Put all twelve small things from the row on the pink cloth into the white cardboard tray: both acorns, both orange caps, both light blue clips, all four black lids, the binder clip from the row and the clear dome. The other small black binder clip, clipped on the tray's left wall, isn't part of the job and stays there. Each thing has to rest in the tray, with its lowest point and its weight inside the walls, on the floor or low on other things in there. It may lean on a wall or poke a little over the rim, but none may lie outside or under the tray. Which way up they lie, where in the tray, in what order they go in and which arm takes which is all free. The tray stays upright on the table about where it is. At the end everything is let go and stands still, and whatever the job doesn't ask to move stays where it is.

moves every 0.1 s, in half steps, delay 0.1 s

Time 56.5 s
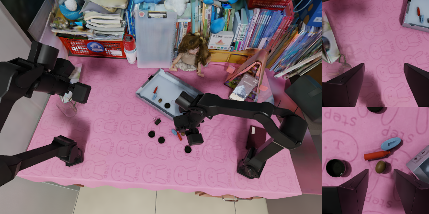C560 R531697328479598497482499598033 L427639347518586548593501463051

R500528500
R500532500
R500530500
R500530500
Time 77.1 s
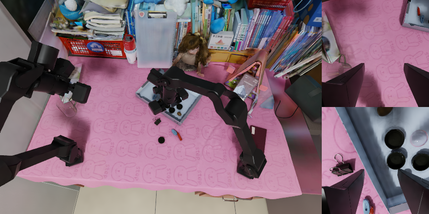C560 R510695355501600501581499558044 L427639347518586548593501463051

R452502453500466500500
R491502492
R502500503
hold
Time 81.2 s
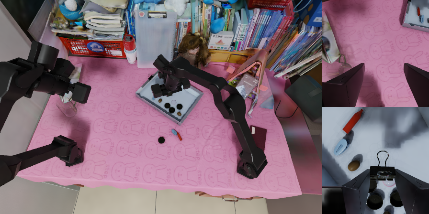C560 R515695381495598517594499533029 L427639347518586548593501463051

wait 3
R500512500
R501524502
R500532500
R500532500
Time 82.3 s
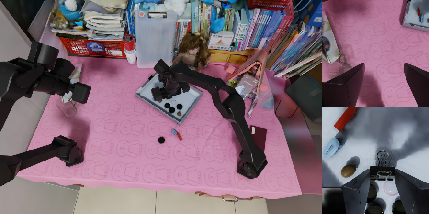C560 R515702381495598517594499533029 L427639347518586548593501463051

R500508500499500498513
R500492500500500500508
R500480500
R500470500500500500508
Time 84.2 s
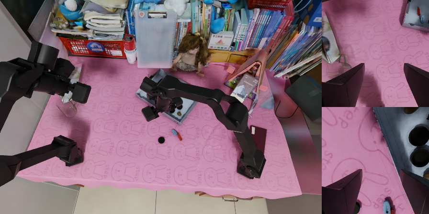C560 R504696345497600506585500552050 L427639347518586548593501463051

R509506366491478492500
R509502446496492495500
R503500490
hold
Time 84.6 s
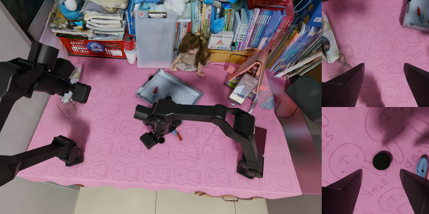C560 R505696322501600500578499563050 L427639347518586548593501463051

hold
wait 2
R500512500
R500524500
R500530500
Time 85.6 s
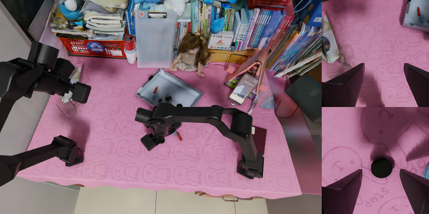C560 R505703322501600500578499563050 L427639347518586548593501463051

R501520502
R500510500500500500473
R500504500500500500473
R500502500500500500487
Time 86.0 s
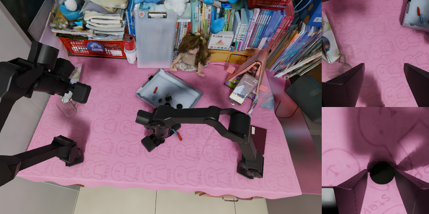C560 R505707322501600500578499563032 L427639347518586548593501463051

R502502499500500500495
R503490500500500500495
R501476502500500500495
R500470500500500500505
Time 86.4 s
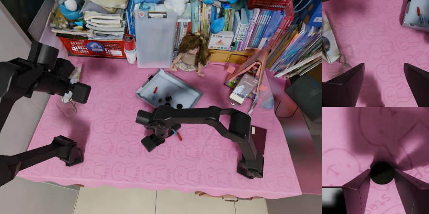C560 R505706322500600500578499563028 L427639347518586548593501463051

R498468501
R500478500
R500478500
R500474500
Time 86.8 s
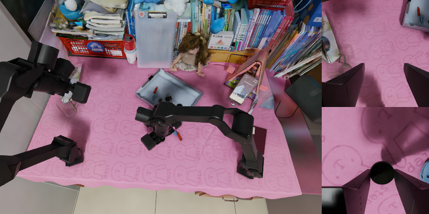C560 R505701322500600500578499563028 L427639347518586548593501463051

R498468501
R500468500
R500478500
R500490500
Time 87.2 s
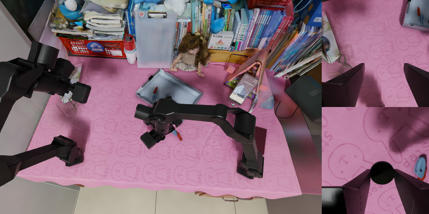C560 R505695322500600500578499563028 L427639347518586548593501463051

hold
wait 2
R502500519503506500500
R511500564510524503500
R529502624519546506500
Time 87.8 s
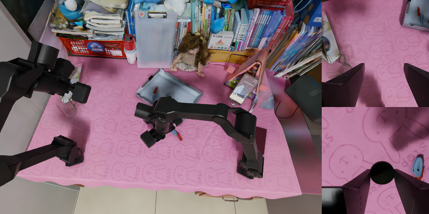C560 R505694324500600502580499560028 L427639347518586548593501463051

R551502670526566508500
R578500692530576510500
R599496691530578510500
R611494669529574508500
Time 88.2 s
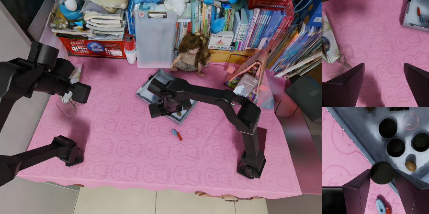C560 R517694358500598520598497519028 L427639347518586548593501463051

R601492630524560505500
R568496576516538501500
R527500529506514501500
R504502505
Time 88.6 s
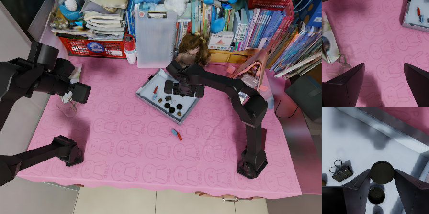C560 R534693381507594533598499482028 L427639347518586548593501463051

hold
hold
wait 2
R500512500
R500524500
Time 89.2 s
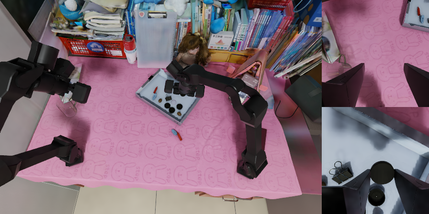C560 R534694381506594533598500482028 L427639347518586548593501463051

R500534500
R500532500
R500530500
R502528499
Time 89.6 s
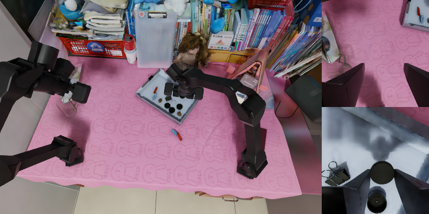C560 R533699381506594533598500482028 L427639347518586548593501463051

R502526499
R502516499
R500508500500500500514
R500504500500500500514
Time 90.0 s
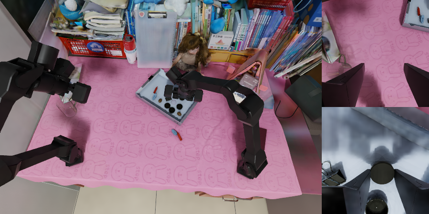C560 R534703381506594533598500482031 L427639347518586548593501463051

R500492500500500500509
R502480499
R502470499
R500480500
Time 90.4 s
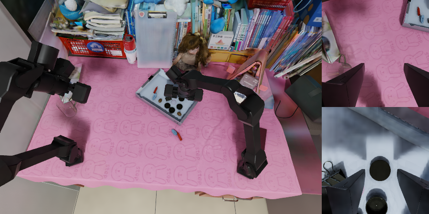C560 R534701381506594533598499482042 L427639347518586548593501463051

R500480500500500500486
R500476500500500500486
R500470500
R500480500
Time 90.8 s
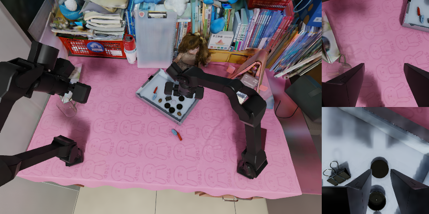C560 R534696381506594533598500482027 L427639347518586548593501463051

R502496499
hold
hold
hold
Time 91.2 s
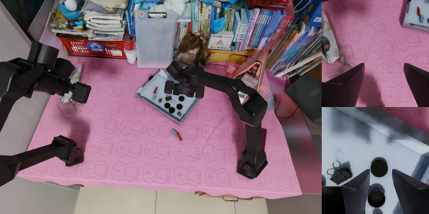C560 R534695381506594533598500482029 L427639347518586548593501463051

hold
R487502467494490499500
R459504383479466499500
R444508287462440496500
R462510235454426495500
R498508253457430493500
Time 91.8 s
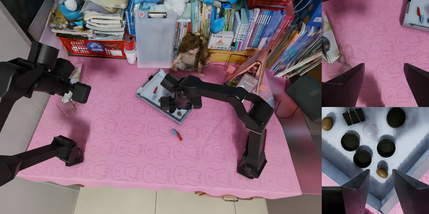C560 R526695352501598517599498511029 L427639347518586548593501463051

R517506334471454495500
R512502430488480497500
R503500488
hold
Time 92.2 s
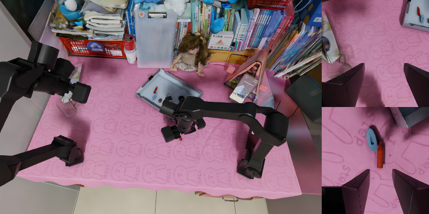C560 R528696324501600500593499538029 L427639347518586548593501463051

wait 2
R500512500
R499524498
R499530498
R500530500
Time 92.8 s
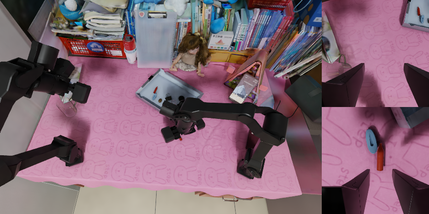C560 R528698324501600501593499538029 L427639347518586548593501463051

R503530500
R502530499
R500530500
R502526499
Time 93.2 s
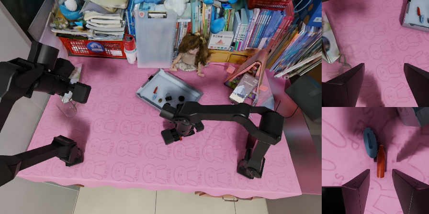C560 R528704324501600501593499538029 L427639347518586548593501463051

R502516499500500500476
R502506499500500500476
R500502500500500500491
hold
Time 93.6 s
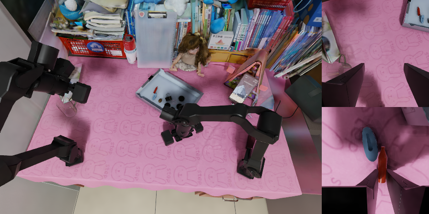C560 R528707324500600501592499538008 L427639347518586548593501463051

R501490502
R501478502
R500470500
R499468498
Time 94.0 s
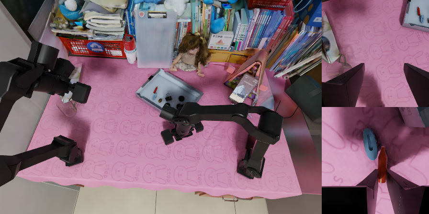C560 R528704324501600500593499538008 L427639347518586548593501463051

R497468500
R500470500
R500470500
R500470500
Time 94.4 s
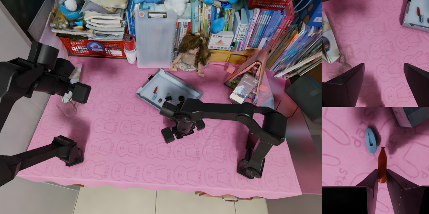C560 R528698324501600500593499538008 L427639347518586548593501463051

R498480501
R498490501
hold
hold
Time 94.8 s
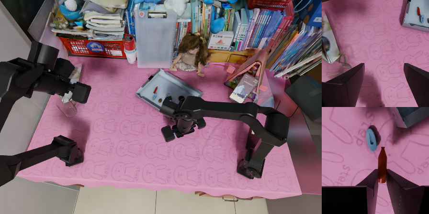C560 R528695324501600500593499538008 L427639347518586548593501463051

hold
R494500512503504500500
R482498549508512501500
R469498599515524504500
R464498645524534505500
R472502675529542505500
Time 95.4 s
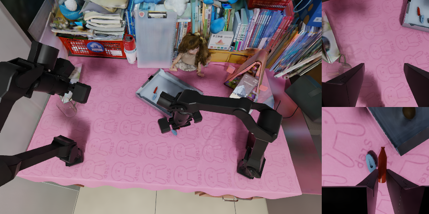C560 R524695337500600508596498528008 L427639347518586548593501463051

R485506689529546505500
R501508687528544504500
R520510668525540503500
R523510630521532501500
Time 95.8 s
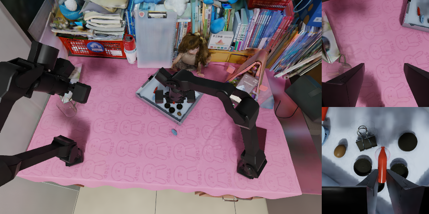C560 R522697374503596527600498497008 L427639347518586548593501463051

R519506581513520500500
R507502532506508501500
R501502504
hold
